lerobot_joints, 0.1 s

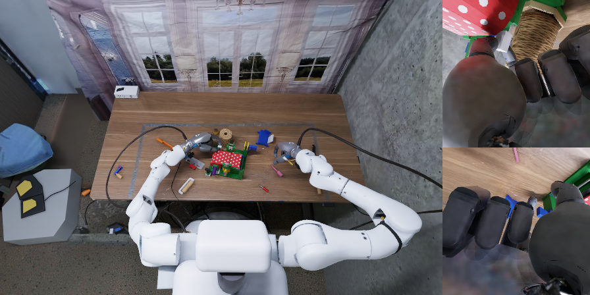R joints 99 -88 -175 -136 10 -35 17, 460 -236 192, -14 16 -98, -95 26 18, 27, tips -65 -142 233, -61 -175 232, -26 -135 139, -12 -144 129, 5 -151 122. L joints 28 31 37 -60 13 -38 -12, 581 33 94, -13 -71 -69, 98 -20 2, 10, tips -64 158 216, -64 176 215, -32 147 125, -13 153 117, 9 153 118. Camera -107 31 1335, 48 0 -88, 1 -100 1
{"right_j1.pos": 98.5, "right_j2.pos": -88.3, "right_j3.pos": -175.0, "right_j4.pos": -136.5, "right_j5.pos": 9.6, "right_j6.pos": -35.1, "right_j7.pos": 16.5, "right_grip.pos": 28, "right_thumb_x.pos": -65.0, "right_thumb_y.pos": -142.1, "right_thumb_z.pos": 232.9, "right_index_x.pos": -61.1, "right_index_y.pos": -175.3, "right_index_z.pos": 232.4, "right_middle_x.pos": -26.0, "right_middle_y.pos": -134.9, "right_middle_z.pos": 138.8, "right_ring_x.pos": -11.7, "right_ring_y.pos": -143.5, "right_ring_z.pos": 128.8, "right_little_x.pos": 5.4, "right_little_y.pos": -150.9, "right_little_z.pos": 122.4, "left_j1.pos": 28.2, "left_j2.pos": 31.2, "left_j3.pos": 37.4, "left_j4.pos": -59.6, "left_j5.pos": 13.1, "left_j6.pos": -37.7, "left_j7.pos": -12.3, "left_grip.pos": 10, "left_thumb_x.pos": -63.9, "left_thumb_y.pos": 158.3, "left_thumb_z.pos": 215.6, "left_index_x.pos": -64.0, "left_index_y.pos": 175.9, "left_index_z.pos": 215.5, "left_middle_x.pos": -31.6, "left_middle_y.pos": 146.8, "left_middle_z.pos": 124.9, "left_ring_x.pos": -13.0, "left_ring_y.pos": 153.3, "left_ring_z.pos": 116.9, "left_little_x.pos": 8.7, "left_little_y.pos": 152.7, "left_little_z.pos": 118.4}

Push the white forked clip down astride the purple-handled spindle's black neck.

{"right_j1.pos": 98.5, "right_j2.pos": -88.3, "right_j3.pos": -175.0, "right_j4.pos": -136.5, "right_j5.pos": 9.6, "right_j6.pos": -35.1, "right_j7.pos": 16.5, "right_grip.pos": 31, "right_thumb_x.pos": -65.0, "right_thumb_y.pos": -142.2, "right_thumb_z.pos": 232.9, "right_index_x.pos": -61.1, "right_index_y.pos": -175.3, "right_index_z.pos": 232.3, "right_middle_x.pos": -26.0, "right_middle_y.pos": -134.9, "right_middle_z.pos": 138.8, "right_ring_x.pos": -11.8, "right_ring_y.pos": -143.6, "right_ring_z.pos": 128.7, "right_little_x.pos": 5.4, "right_little_y.pos": -150.9, "right_little_z.pos": 122.4, "left_j1.pos": 28.1, "left_j2.pos": 31.1, "left_j3.pos": 37.4, "left_j4.pos": -59.5, "left_j5.pos": 13.1, "left_j6.pos": -37.8, "left_j7.pos": -12.3, "left_grip.pos": 0, "left_thumb_x.pos": -63.9, "left_thumb_y.pos": 158.2, "left_thumb_z.pos": 215.6, "left_index_x.pos": -64.0, "left_index_y.pos": 175.8, "left_index_z.pos": 215.4, "left_middle_x.pos": -31.6, "left_middle_y.pos": 146.9, "left_middle_z.pos": 124.8, "left_ring_x.pos": -13.0, "left_ring_y.pos": 153.3, "left_ring_z.pos": 116.9, "left_little_x.pos": 8.7, "left_little_y.pos": 152.7, "left_little_z.pos": 118.4}
